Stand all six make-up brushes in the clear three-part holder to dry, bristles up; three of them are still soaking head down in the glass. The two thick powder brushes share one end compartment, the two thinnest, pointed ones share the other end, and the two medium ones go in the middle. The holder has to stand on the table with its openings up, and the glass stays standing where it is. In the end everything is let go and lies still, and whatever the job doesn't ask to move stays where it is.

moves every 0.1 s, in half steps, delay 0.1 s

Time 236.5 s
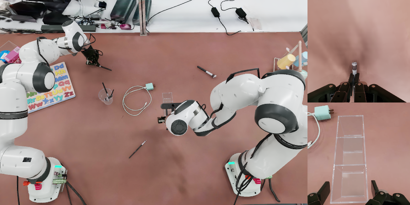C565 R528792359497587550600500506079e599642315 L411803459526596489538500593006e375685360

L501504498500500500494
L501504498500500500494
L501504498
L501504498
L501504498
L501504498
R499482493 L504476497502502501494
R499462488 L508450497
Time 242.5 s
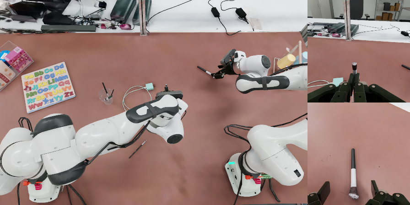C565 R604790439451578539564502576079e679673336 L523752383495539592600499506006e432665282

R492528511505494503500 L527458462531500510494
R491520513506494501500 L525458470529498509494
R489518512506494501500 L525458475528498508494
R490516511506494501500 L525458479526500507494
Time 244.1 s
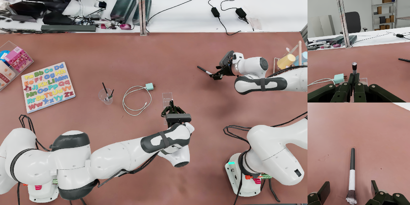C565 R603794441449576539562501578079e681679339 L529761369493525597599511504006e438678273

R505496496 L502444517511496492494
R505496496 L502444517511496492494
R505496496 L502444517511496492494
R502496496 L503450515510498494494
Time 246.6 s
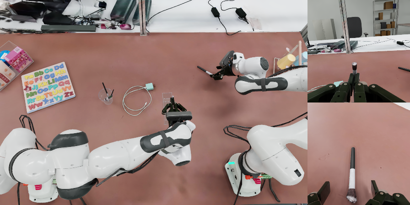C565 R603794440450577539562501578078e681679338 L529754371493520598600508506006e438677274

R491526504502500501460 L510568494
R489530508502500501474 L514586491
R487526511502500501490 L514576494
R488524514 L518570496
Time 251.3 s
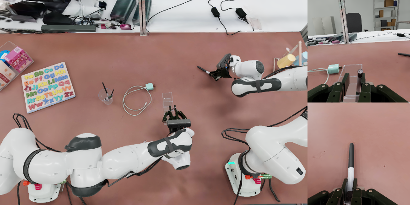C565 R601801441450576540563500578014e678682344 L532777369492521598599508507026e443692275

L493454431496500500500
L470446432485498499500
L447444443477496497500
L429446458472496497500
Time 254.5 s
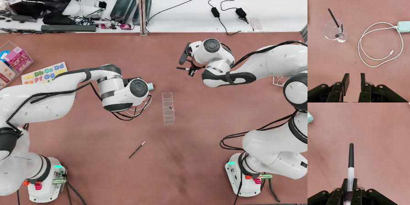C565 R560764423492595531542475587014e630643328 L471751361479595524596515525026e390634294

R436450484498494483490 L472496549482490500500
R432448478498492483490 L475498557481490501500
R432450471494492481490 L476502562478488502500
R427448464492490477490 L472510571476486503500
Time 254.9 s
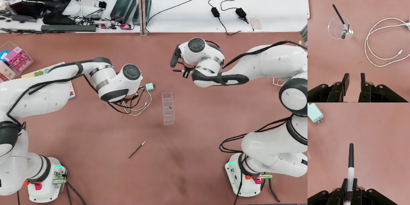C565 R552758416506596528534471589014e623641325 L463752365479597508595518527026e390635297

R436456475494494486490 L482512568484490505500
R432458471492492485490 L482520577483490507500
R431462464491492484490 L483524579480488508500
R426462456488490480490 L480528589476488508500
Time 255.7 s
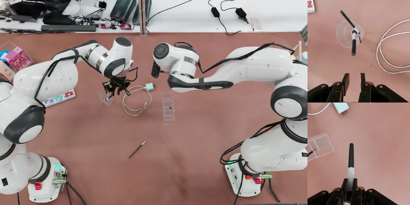C565 R537745397532591525517469593014e612643325 L452757381477595478591529530026e401643308

R426504447478490477490 L493534582485492508500
R428508448479490475490 L498528569489494508500
R434516445479490475490 L505520550495496506500
R438522442481490476490 L509512539497498505500
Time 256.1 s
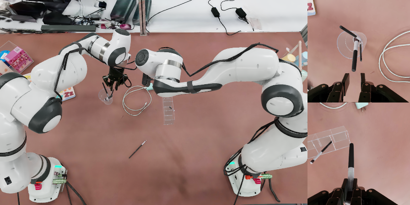C565 R531742384545587519509474596014e604647329 L449761389476592470589534530026e407649316

R444526439481490476490 L510508528
R453526464484492483490 L509506525
R460530461484492483490 L506506523
R463532454482494482490 L505508525
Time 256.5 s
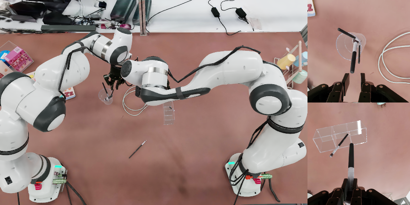C565 R527742372555582516502480598014e595652331 L450761390475592469589534530026e408651317

R464534440482494479490 L503510524
R463534454483494484490 L504508518
R478546457484496487490 L503506511
R493552467483498489490 L503500504
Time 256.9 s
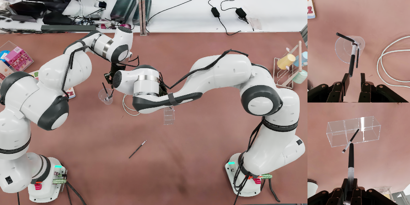C565 R525743363563576515496484599014e590655332 L450762393474592469588535531026e409653319

R506554471483500489490 L501496498
R508554472485500490490 L500494496
R505552473486500493490 L498494495
R505548478487500495490 L498496495
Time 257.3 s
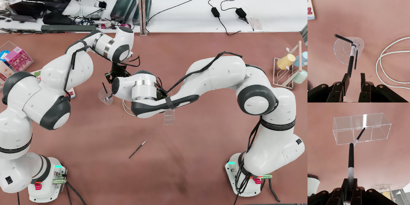C565 R528747360567573513494487599014e588657333 L450762393474592469588535531026e410654320

R504542484488500498490 L498496495
R504540488488502501490 L498496495
R505538491490502502490 L498496495
R504538493489502503490 L498496495
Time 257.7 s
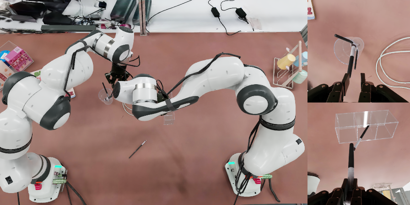C565 R530750358569571513493488599014e588657333 L450762393474592469588535531026e410654319

R505540496491502504490 L498496495
R502536496490502506490 L498496495
R497530496490502506490 L497498496
R496526495490502506490 L497500496
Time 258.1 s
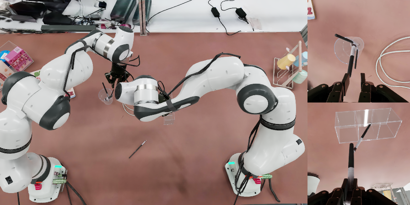C565 R532752358569571513494488599014e589657334 L450761393474592469589535531026e410654319

R492522494491502504490 L497502496
R490520493491502504490
R490520493491502504490
R491518495491502504490
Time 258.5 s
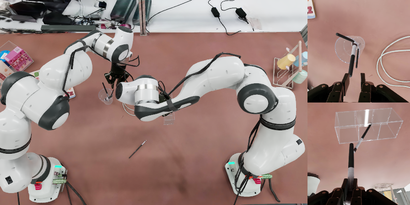C565 R532752358569572512494489599014e589657334 L450762392474591469588535531026e410653319

R495516497494502503490
R496512500
R496508500
R496506498
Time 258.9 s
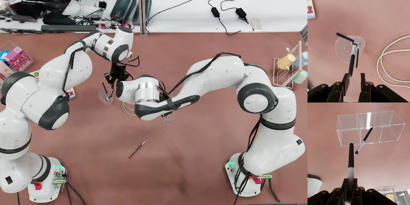C565 R531754358568573510496491599014e589658334 L450762392474591469588535531026e410653319

R496502500
R496500500
R496498500
R495496502
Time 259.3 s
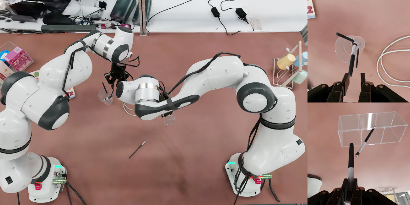C565 R532755358568573509495492600014e589658335 L450762392474591469588535531026e410653319

R495496502
R496496503
R497498501
hold
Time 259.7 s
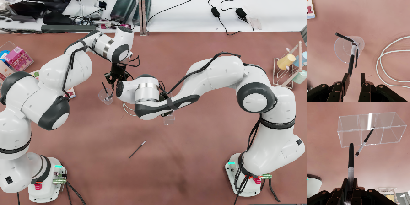C565 R531755358567573509495492600014e589658335 L450762392475592469588535531026e410653319

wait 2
R503520495 L496508500
R505542491 L493516501
R509568487499498502490 L488524501
R513582484 L487530500
R516568491 L490524502
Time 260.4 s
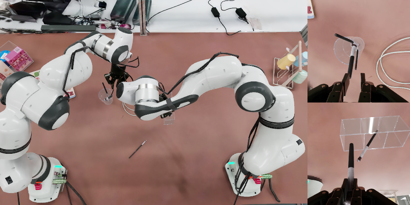C565 R531761356566574507495495600014e588660337 L449764392475592469588535531026e410653319

R516560495507500499490 L490524502
R513552500509498500490 L492524503
R511540506511498501490 L494522503
R510538507511496501490 L492524503
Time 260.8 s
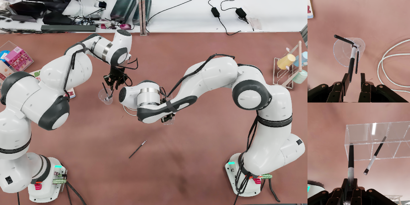C565 R532769354566575505496497600014e588662339 L448766392474592470588535532026e410653319

R508536511512496499490 L494526503
R507532513512496499490 L494524503
R507530513512496499490 L493526505
R506528514512496499490 L493526505
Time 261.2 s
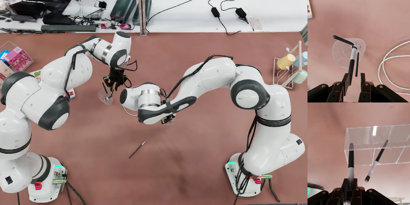C565 R532773353566575504497498600014e587664340 L447769391474592470588535532026e410653319

R506526514512496499490 L493526505
R506524514513496500490 L495528506
R506522514513494500490 L494530508
R506518514513494500490 L495524509
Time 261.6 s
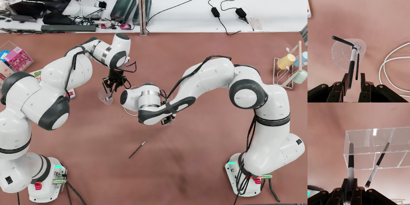C565 R532776353566575504497498600014e586665340 L446771391474592470588535533026e410653319

R508512515512494499490 L497520510
R508510515512496499490 L499516511
R508508515512496499490 L499514511
R506508514512496499490 L499514511
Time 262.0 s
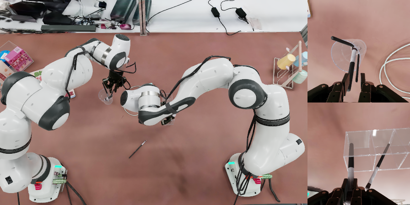C565 R532776354566575505496497600014e586665340 L446772391474592470588535533026e410654319

R506508510510496498490 L500512509
R505504507507496499490 L502510510
R504504505 L504504509
R503502506 L506500505
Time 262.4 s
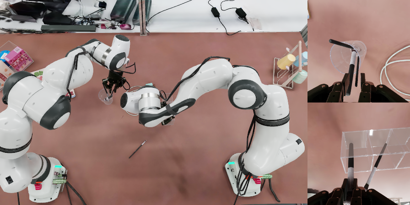C565 R532777354567574509495493600014e586665340 L445774392474592470588535531026e410654320

R505502507 L506498501
R505502507 L505496498
R505502507 L502496496
R505502507 L500498496
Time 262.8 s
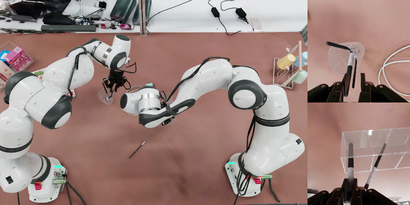C565 R532777354567574509494493600014e586665340 L446774393474592470589535531026e411655321

R505502507 L498498495
R504502505 L496498495
R504502505 L496498495
R504502505 L497498496
R504502505
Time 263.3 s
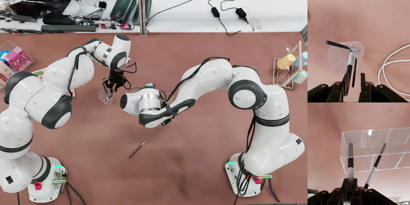C565 R533777354567574509494493600014e586665340 L446774392474592469588535531026e411655321

R504502505
R504502505
R504502505
R504502505502500501525 L498498499500500500475
R504502505502500501525 L498498499500500500475
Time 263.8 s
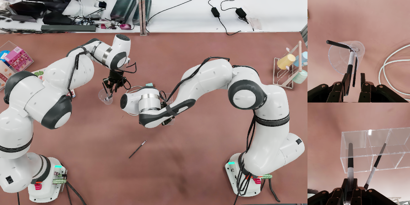C565 R533777354567574509494493600014e586665340 L446774392474592469588535531026e411655321

R504502505502500501525 L500498500500500500476
R504498502500500500515 L500498500500500500492
R502492501 L500498500
R498490499 L499498502
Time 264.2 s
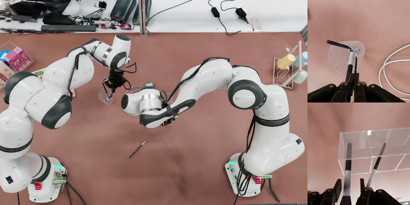C565 R533778355567574510494492600039e586665340 L446774392474592469588535531005e411655321

R498490499 L499498502
R498490499
R498492499
R499494497
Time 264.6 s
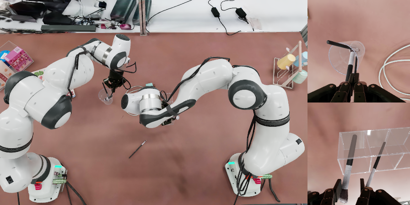C565 R533778356566574510494491599039e586665340 L446774392474592469588535531005e411655321

R500496496
R502498496
R493482496 L504476500
R483466493 L508450502
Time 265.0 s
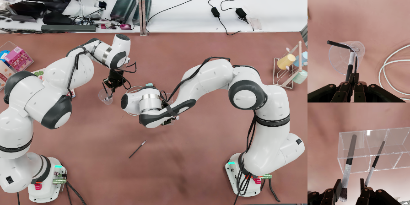C565 R533777355566574511494491599039e586664339 L446773392474591469588535531005e410655321

R470442493 L516410504
R457424491 L520378506
R452398488504506500500 L521354507
R452380484511510501500 L519346508
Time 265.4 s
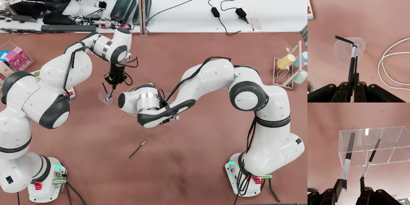C565 R529770356566574513493489599039e585663337 L449762393475591467589535530005e409653320

R455362483519514503500 L517348507501496498496
R459350483525516504500 L516352508499492497496
R460346481531520505500 L520358506492488494496
R460348481533520506500 L528362503488486489496
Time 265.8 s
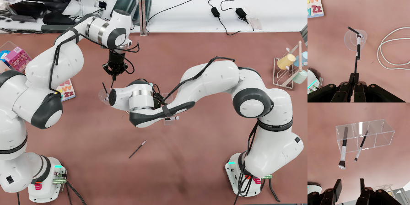C565 R522746355565573521497475597039e584657329 L452735393479591464591532528005e404650319

R457356479535522507500 L538366500482484482496
R453362482538524509500 L544368503481482481496
R450378487542524511500 L550378504475480478496
R446392494545524513500 L554390508472480476496
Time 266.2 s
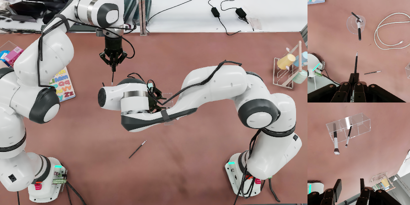C565 R516723351564571530507456589039e582653320 L457711390494588453592523531005e401651324

R443412501548522512500 L559420513469480477496
R442426503550522513500 L560444516469480477496
R440444502549522514500 L560470516466480478496
R439458500547522514500 L560484511466482478496
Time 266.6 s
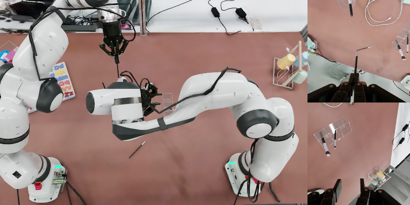C565 R510709349562567541517438576039e579653314 L464698389511579439593514535005e399657333

R436474500546522515500 L559500508464482479496
R436488500546522515500 L559510504464482479496
R435504500545522517500 L558528501462482478496
R435516500547522518500 L557540499462480478496
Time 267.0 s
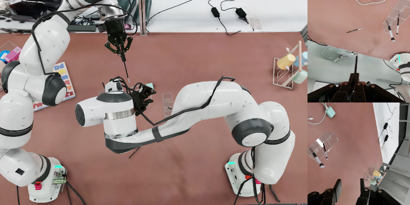C565 R501701348559560554530421554039e572656308 L473696389528561426592505538005e398665342

R437532499544522519500 L558562497459480479496
R440544498544520519500 L559578495459480479496
R454544501533516515500 L548568496467484485496
R460556504529514513500 L542576497472486485496
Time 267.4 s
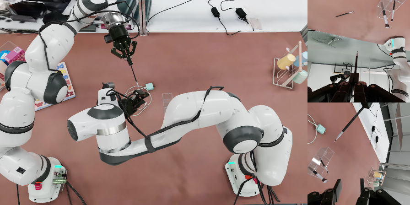C565 R495702346557554562541416535039e567661304 L479703388538544419590502543005e397668345

R461568506529514513500 L539580498473486486496
R458576507530512516500 L539586498474486484496
R462592516530510516500 L539594498475486487496
R471604525531508514500 L538600497475488487496
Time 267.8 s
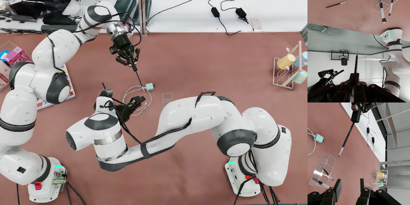C565 R490711346557549566550416519039e563665303 L484715387545528415588500547005e398674348

R481604533530508511500 L537594499477488488496
R500598547527506510500 L532582499482490491496
R512590558523504508500 L529570502485490494496
R519576558519502508500 L524552501488492496496
